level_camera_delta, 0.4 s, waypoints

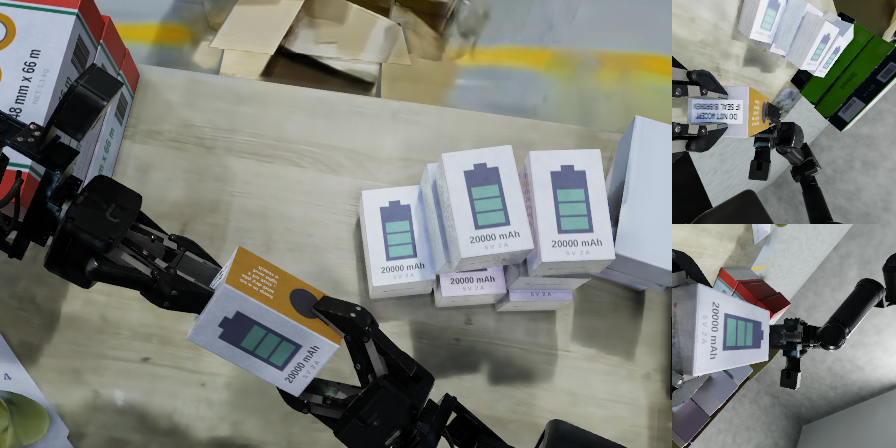R -33 684 111, -77 -9 63, 52 -67 53, 73. L -118 648 148, 85 34 -40, -9 -65 -75, 25. Camera 899, 0 95 30, 100 0 0

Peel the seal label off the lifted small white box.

R500500498489498500483 L485487500511507503490
